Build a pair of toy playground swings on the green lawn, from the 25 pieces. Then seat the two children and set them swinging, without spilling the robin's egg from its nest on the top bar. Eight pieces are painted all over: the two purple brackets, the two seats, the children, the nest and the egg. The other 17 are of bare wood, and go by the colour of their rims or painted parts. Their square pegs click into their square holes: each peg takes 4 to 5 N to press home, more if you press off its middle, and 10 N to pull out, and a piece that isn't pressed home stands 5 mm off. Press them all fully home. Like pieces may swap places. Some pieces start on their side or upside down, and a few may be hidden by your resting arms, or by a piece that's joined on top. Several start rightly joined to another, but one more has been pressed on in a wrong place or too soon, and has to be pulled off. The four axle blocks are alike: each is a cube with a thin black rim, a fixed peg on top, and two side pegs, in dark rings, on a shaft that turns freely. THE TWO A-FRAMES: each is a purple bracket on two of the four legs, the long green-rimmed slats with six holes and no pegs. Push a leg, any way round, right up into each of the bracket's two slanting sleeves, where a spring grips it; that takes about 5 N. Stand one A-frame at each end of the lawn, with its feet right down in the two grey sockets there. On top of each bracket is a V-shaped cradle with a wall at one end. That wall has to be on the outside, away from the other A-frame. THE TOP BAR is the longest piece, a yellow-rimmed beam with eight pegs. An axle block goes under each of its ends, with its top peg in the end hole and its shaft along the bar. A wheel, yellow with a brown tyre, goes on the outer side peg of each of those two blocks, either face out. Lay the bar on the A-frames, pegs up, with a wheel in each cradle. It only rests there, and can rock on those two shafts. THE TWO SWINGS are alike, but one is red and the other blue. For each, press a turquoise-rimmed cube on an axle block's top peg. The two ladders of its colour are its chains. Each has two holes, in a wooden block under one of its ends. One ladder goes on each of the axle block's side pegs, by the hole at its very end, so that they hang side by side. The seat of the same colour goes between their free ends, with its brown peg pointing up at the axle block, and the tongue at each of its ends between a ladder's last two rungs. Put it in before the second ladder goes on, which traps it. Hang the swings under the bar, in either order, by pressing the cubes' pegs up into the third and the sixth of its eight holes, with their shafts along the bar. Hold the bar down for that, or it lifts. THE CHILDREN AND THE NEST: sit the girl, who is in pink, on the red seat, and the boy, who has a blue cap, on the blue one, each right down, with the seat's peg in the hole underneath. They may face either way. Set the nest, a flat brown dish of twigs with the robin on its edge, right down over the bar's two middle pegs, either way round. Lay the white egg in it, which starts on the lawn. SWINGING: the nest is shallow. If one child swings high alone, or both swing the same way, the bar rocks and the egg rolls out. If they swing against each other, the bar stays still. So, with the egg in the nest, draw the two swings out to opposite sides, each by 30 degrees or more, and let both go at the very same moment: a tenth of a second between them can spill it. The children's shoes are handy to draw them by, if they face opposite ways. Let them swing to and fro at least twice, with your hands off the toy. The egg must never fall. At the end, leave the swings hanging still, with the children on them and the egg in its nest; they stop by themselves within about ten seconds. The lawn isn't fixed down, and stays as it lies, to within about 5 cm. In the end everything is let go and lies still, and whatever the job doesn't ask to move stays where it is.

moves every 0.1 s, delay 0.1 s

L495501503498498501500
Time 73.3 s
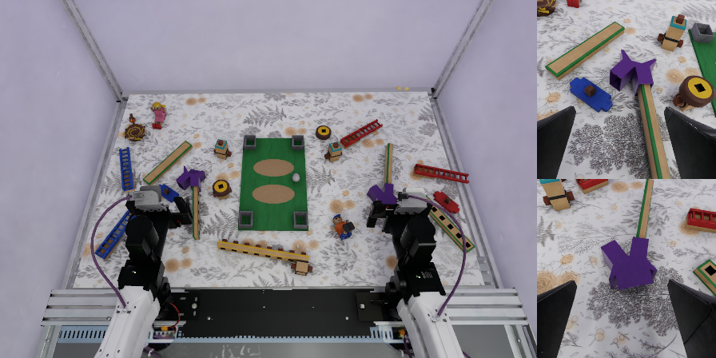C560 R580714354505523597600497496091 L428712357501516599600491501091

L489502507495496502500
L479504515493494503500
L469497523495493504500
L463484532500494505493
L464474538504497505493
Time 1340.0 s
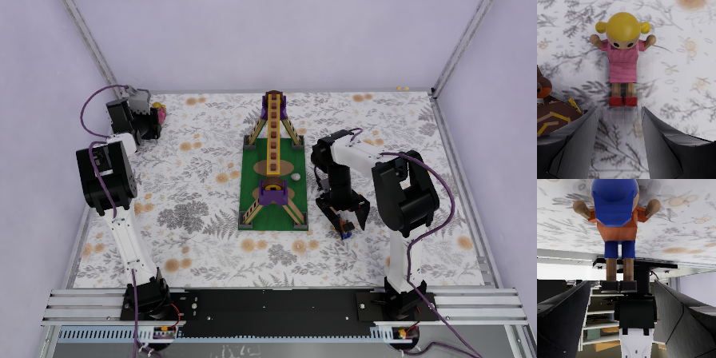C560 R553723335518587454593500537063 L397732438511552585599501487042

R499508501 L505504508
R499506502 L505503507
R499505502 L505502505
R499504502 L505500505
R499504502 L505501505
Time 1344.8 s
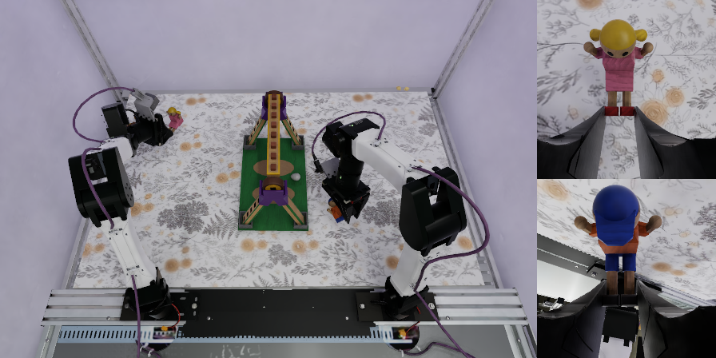C560 R550713343496597476583517553028 L415722423549544576586489451027

R488493530514492521490 L539477461512523496490
R488494530514492521490 L541479460511524496490
R488494529514492520490 L540481460511523495490
R487495530515491520490 L542483459511524495490
R487495530515491521490 L544484458511524495490
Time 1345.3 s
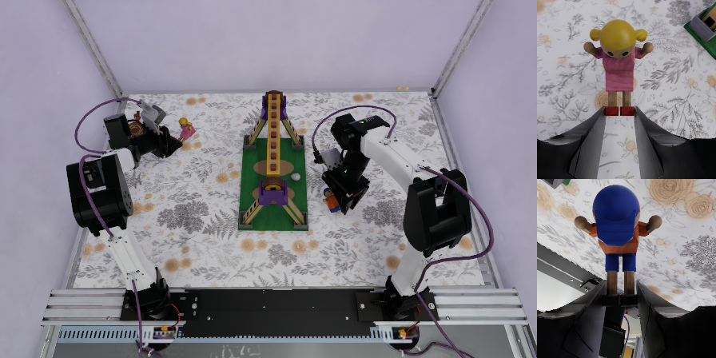C560 R548714350481597485576525560028 L426721410565536567574489434027

R487495530515491521490 L543485457510524495490
R488495531515491521490 L543485456510524495490
R487495532516491521490 L542485455510524494490
R486495532516491521490 L541487455510523494490
R486496532516491521490 L542488454509524493490
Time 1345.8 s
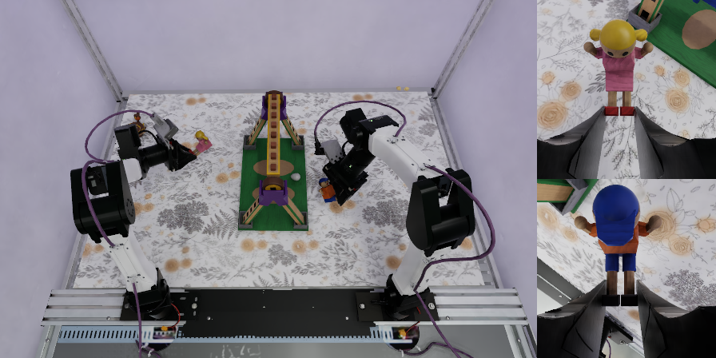C560 R546715358465593493566530568028 L439721398580529553557490419027

R485496534517491522490 L542489454509524493490
R486496533516491521490 L540488456509523493490
R485497535516490522490 L540489455508523492490
R485498536516490522490 L541489454508524492490
R485500534515490521490 L537489457507522492490
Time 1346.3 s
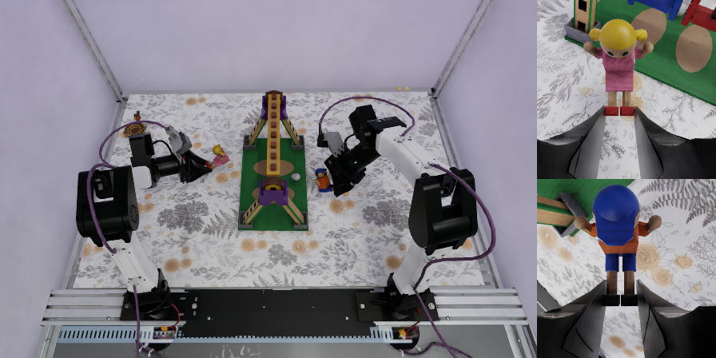C560 R544716366449586501556532577028 L453721387591522535537494407027

R485500535516490522490 L539489457507523491490
R484499536517489523490 L540490456505524490490
R485497533516491521490 L534490461504522491490
R484497535517490523490 L533491466503521491490
R483495537519489525490 L531492470501520491490
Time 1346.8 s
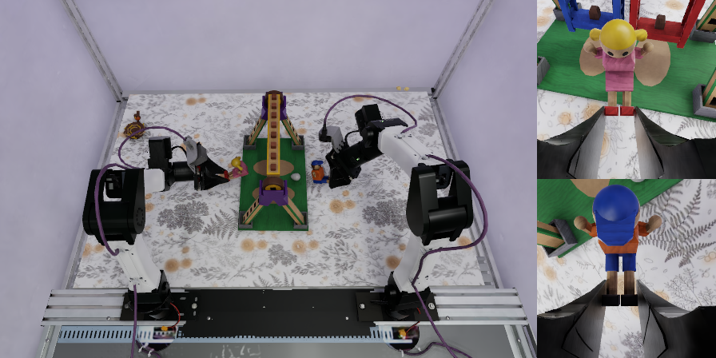C560 R541720375435576505544532584028 L467720377598516514515501401027

R482495540521488528490 L525491478501515492490
R482495542522488529490 L518492483499511493490
R481491542524487529490 L512492486498507494490
R479488542525487530490 L510494486497506494490
R478484541526487530490 L508496485495505495490
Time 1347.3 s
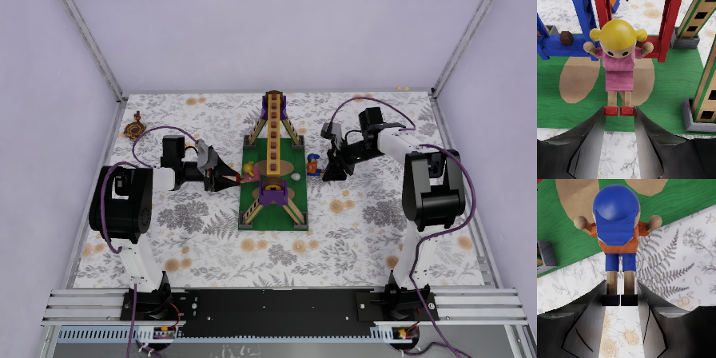C560 R536725384418557507528529591028 L474718377599513506506507400027

R478480542527487531490 L508499483494505495490
R477476539527487530490 L506500483494505496490
R476474536527487530490 L504501484494505496490
R479473529525489527490 L501502484494504497490
R481472524523490524490 L501502484494504497490
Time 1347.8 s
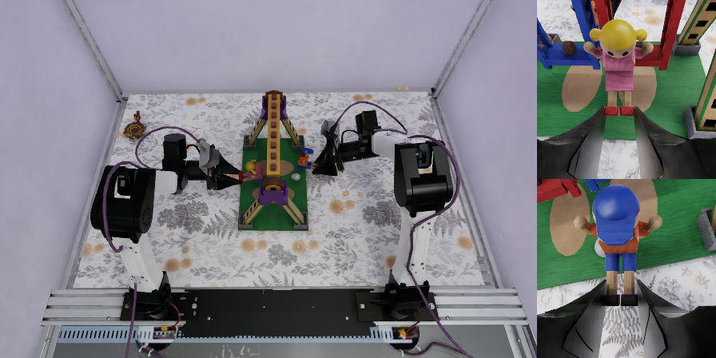C560 R528727393406534506512518598028 L476717377599511506505507400027

R484472519520491521490 L500503483494504497490
R486476513516492519490 L500503483494505497490
R488482507512492516490 L500504483493505498490
R488486503510492514490 L500504483493505498490
R487485502509492512490 L500503483493505498490
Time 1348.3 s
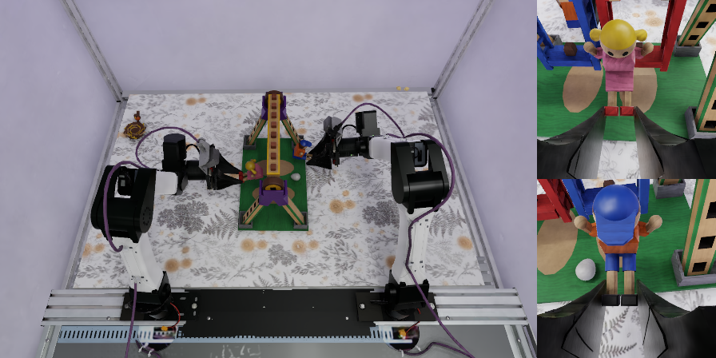C560 R525724399402519507508506600028 L476717376599511506505506400027

R487485500508493511490 L500501485495504497490
R487485500507493509490 L501500485496504497490
R488486500507494508490 L501500485496504497490
R489487501506494506490 L500502484495505498490
R490489499506495506490 L500503483494505498490
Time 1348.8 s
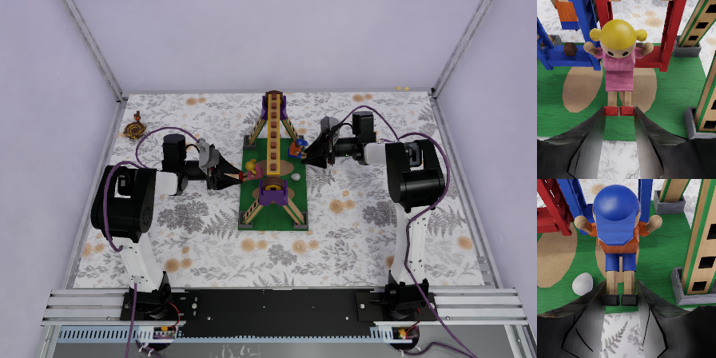C560 R520723399401513505506503600028 L476717377599510506506507400027

R493490499505495505490 L500504483494505498490
R495491499505495505490 L500501485495505498490
R498492500505495504490 L501501486495505498490
R499492500505495504490 L501500486495504497490
R499493499505495503490 L501498487496504497490
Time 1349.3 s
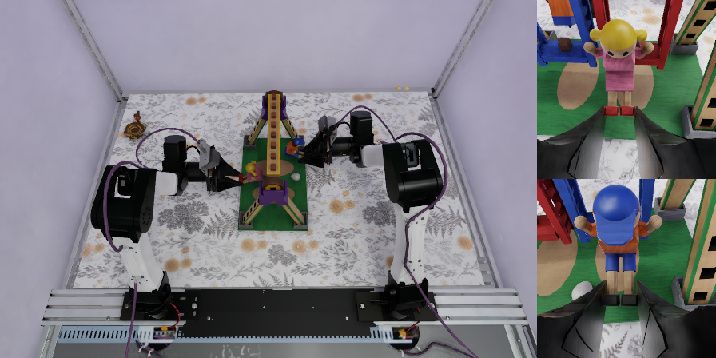C560 R519722399401512505505504600028 L476718375599511506505504400027

R499492499505495503490 L501498487497504497490
R499492499505495504490 L500501485495505498490
R499491500506495504490 L500502484494505498490
R498491500506495504490 L500503484494505498490
R499492500506495504490 L501500486496505497490
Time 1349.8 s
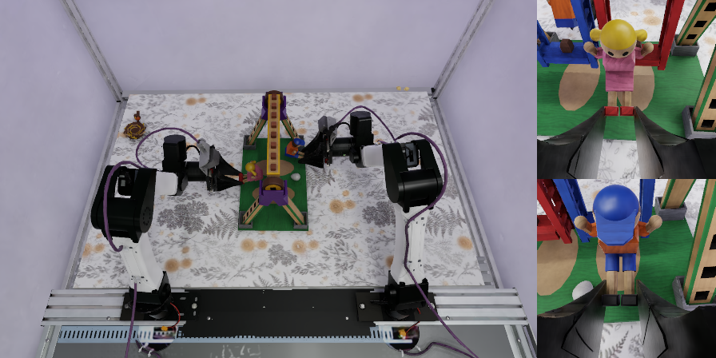C560 R519722399401512505505504600028 L476718376599511506505504400027

R499492499506495504490 L501499487496505497490
R499492499506495503490 L501499487496504497490
R499492499506495503490 L501500486496504497490
R499492499505495503490 L501500486496505498490
R499491500506495504490 L500502484495505498490
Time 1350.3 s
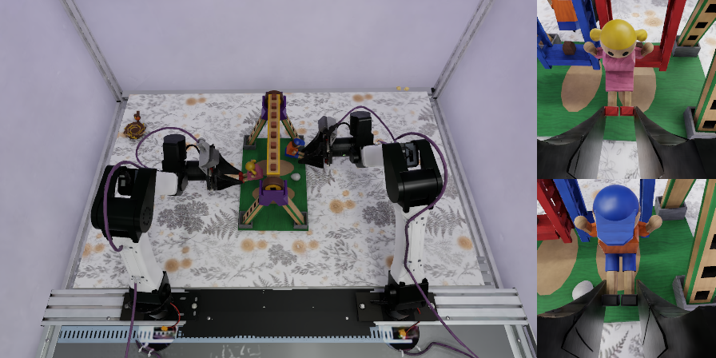C560 R519723399401512505505505600028 L476717377599510506506507400027

R499491500506495504490 L500503483494505498490
R499490500506495504490 L501501485495505498490
R498491500506495504490 L501500486496504497490
R499491500506495504490 L501499486496505497490
R499491500506495504490 L501499486496505497490
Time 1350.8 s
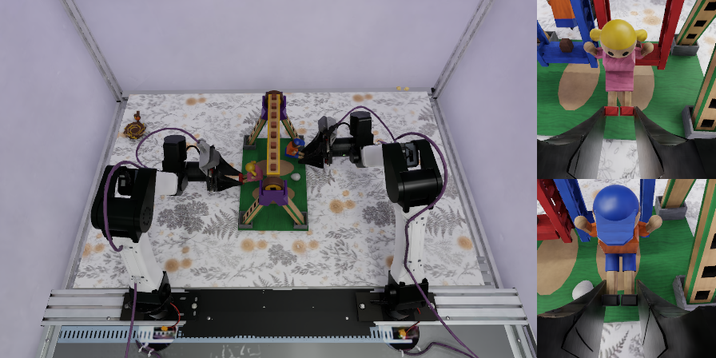C560 R519722399401512505505504600028 L476717376599510506506506400027

R499491500506495504490 L500502485495505498490
R499491499506495504490 L500502484494505498490
R499491499506495504490 L500502485494505498490
R499492499505495503490 L501500486495505497490
R499492499505495503490 L501499487496504497490
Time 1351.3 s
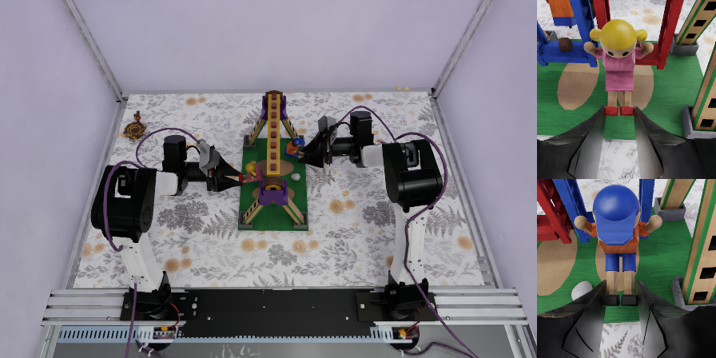C560 R519722399401512505506503600028 L476718376599511506505504400027

R499492499505495503490 L501498487497504497490
R499491500506495504490 L501499486496505497490
R499490500506495504490 L500501485495505498490
R498490500507495504490 L500502484494505498490
R499491500506495504490 L500502484494505498490
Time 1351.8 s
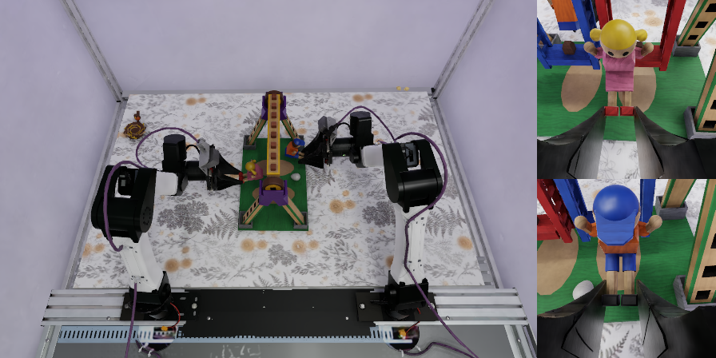C560 R519723399401512505505505600028 L476718376599511506506505400027

R499491500506495504490 L500500486495505498490
R499491500506495504490 L501499486496505497490
R499491500506495504490 L501498487497504497490
R499491499506495504490 L501497488497504497490
R499491499506495504490 L501498487496505497490
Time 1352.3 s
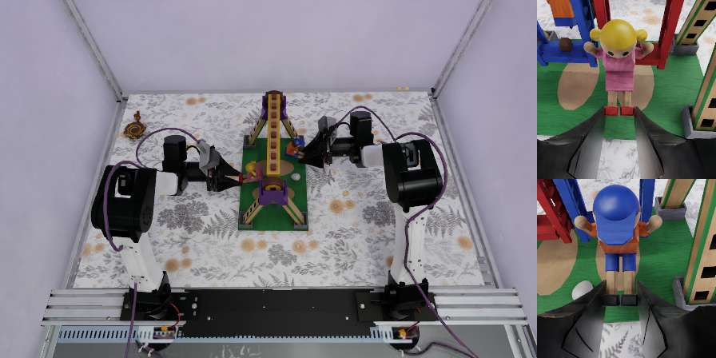C560 R519722399401512505505504600028 L476718376599511506506506400027

R499491499506495504490 L500501485495505498490
R499492499505495503490 L500501485495505498490
R499492499505495503490 L500501485495505498490
R499492498505495503490 L501499486496504497490
R499491500506495504490 L501498487496504497490
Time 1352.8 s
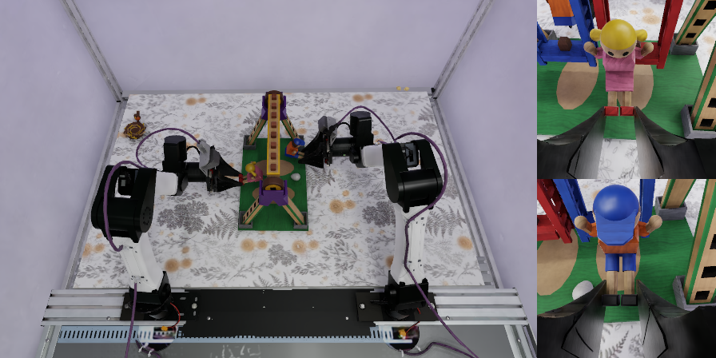C560 R519723399401512505505505600028 L476718375599511506505504400027

R499491500506495504490 L501498487497504497490
R498491500506495504490 L500500485495505498490
R499491500506495504490 L500502484495505498490
R499491500506495504490 L500502484494505498490
R499491500506495504490 L501499486496505497490
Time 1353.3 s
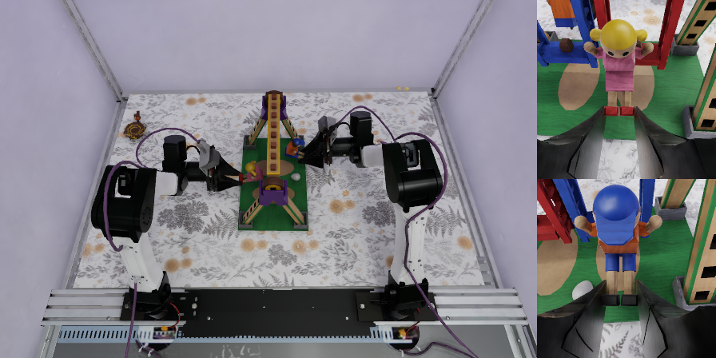C560 R519722399401512505505504600028 L476718376599511506505504400027

R499491499506495504490 L501498487496504497490
R499491499506495503490 L501498487496504497490
R499492499506495503490 L501499486496505497490
R499492499505495503490 L500501485495505498490
R499491500506495504490 L500502484495505498490
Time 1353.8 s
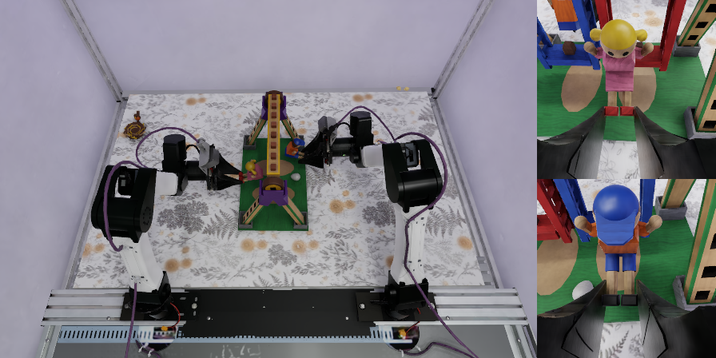C560 R519723399401512505505505600028 L476717376599510506506506400027

R499490500506495504490 L500502484494505498490
R499490500506495504490 L501500486495505498490
R499491500506495504490 L501499486496505497490
R499491500506495504490 L501498487497504497490
R498491500506495504490 L501498487497504497490
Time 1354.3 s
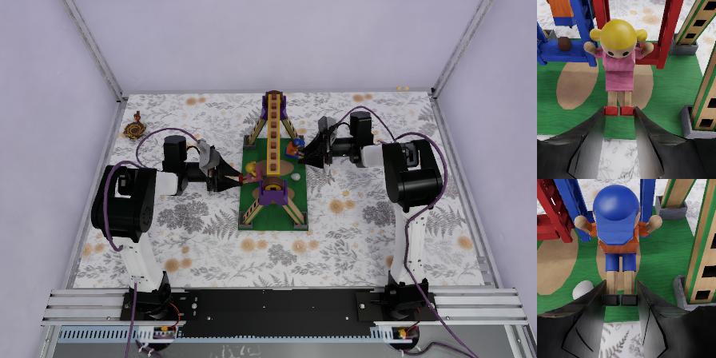C560 R519722399401512505505504600028 L476718376599511506505505400027

R499491500506495504490 L501499486496505497490
R499491500506495504490 L500501484495505498490
R499491499506495504490 L500502484494505498490
R499492499506495504490 L500502484494505498490
R499492499506495503490 L501500485495505498490
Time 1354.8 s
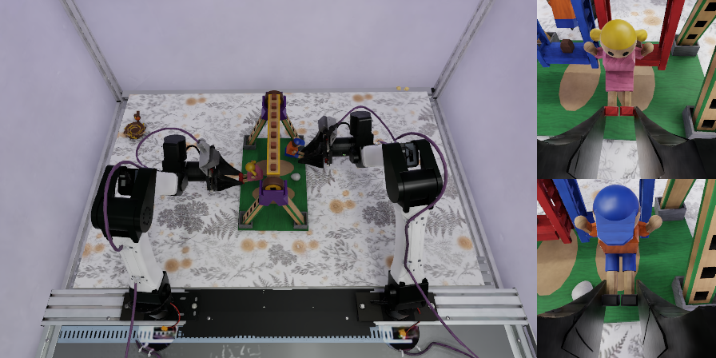C560 R519722399401512505505504600028 L476718376599511506506504400027

R499492499505495503490 L501499486496505497490
R499492499505495503490 L501499487496504497490
R499491500506495504490 L501498487497504497490
R499491500506495504490 L501499486496505497490
R499490500506495504490 L500501485495505498490
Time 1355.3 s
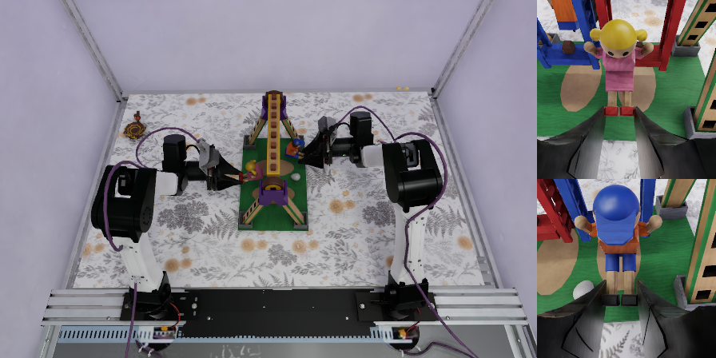C560 R519722399401512505505504600028 L476717376599510506506506400027

R499491500506495504490 L500502484494505498490
R499491500506495504490 L500502484494505498490
R499491500506495504490 L500500485496505498490
R499491500506495504490 L501499486496505497490
R499491499506495504490 L501499487496504497490
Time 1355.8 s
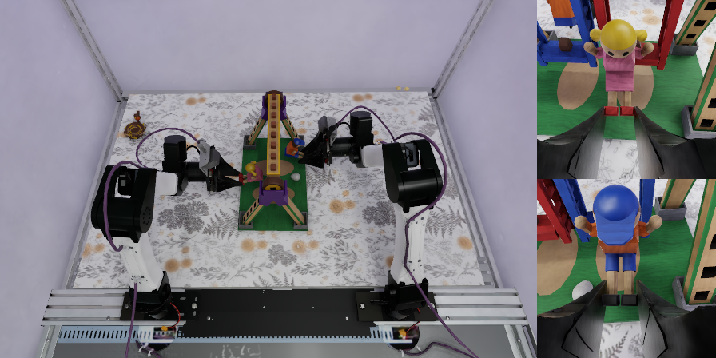C560 R519722399401512505505504600028 L476718375599511506505504400027

R499491499506495504490 L501498487497504497490
R499492499505495503490 L501499486496505497490
R499492499505495503490 L500501485495505498490
R499492499505495503490 L500502484494505498490
R499491500506495504490 L500502484494505498490
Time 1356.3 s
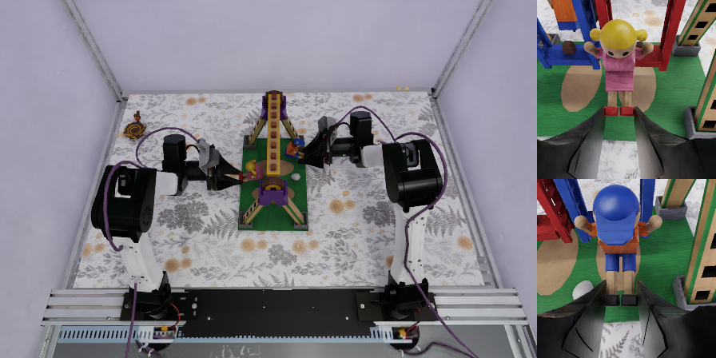C560 R519723399401512505505505600028 L476718376599511506506505400027

R499490500507495504490 L501500486496505498490
R499490500507495504490 L501499486496505497490
R498491500506495504490 L501498487496504497490
R499491500506495504490 L501498487497504497490
R499491500506495504490 L501499486496505497490
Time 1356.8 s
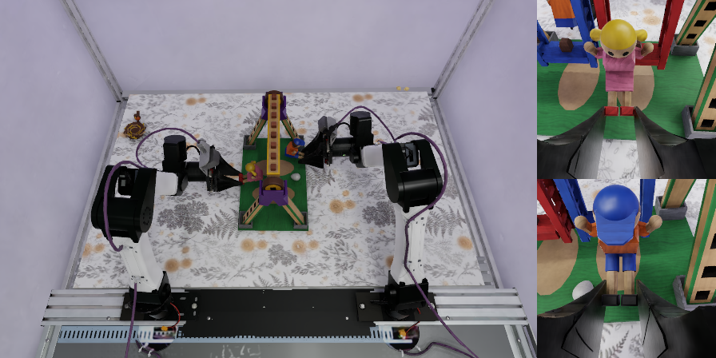C560 R519722399401512505505504600028 L476718376599511506506505400027

R499491500506495504490 L500501485495505498490
R499491500506495504490 L500502484494505498490
R499491499506495504490 L500502484494505498490
R499492499506495503490 L501500486496505497490
R499492499505495503490 L501498487497504497490
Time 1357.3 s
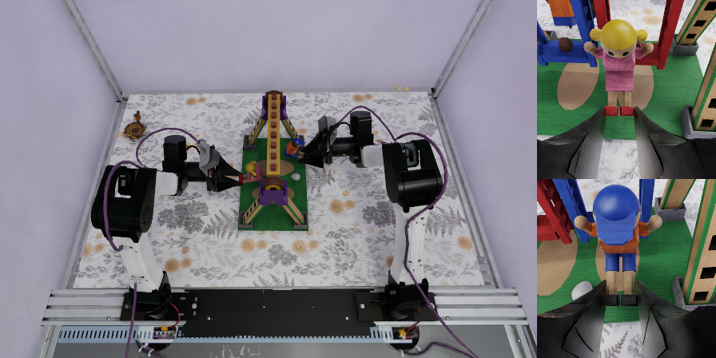C560 R519722399401512505506504600028 L476718376599511506505504400027

R499492499505495503490 L501498487497504497490
R499491500506495504490 L500500486496505498490
R499490500507495504490 L500502484494505498490
R499490500507495504490 L500502484494505498490
R499491500506495504490 L501499486495504497490
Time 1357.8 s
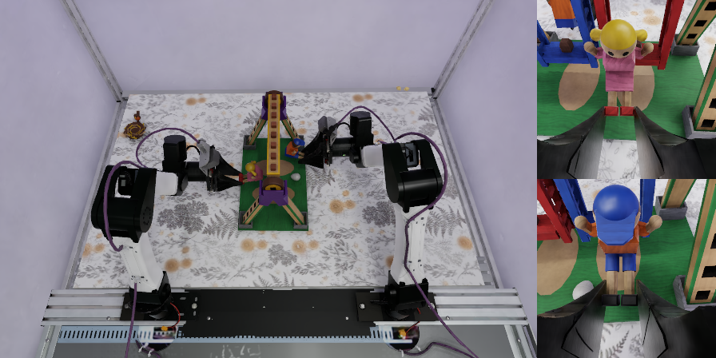C560 R519722399401512505505504600028 L476718376599511506505504400027

R499491500506495504490 L501499487496504497490
R499491500506495504490 L501499487497505497490
R499491500506495504490 L500501485495505498490
R499491500506495504490 L500502484495505498490
R499491499506495504490 L500502484494505498490
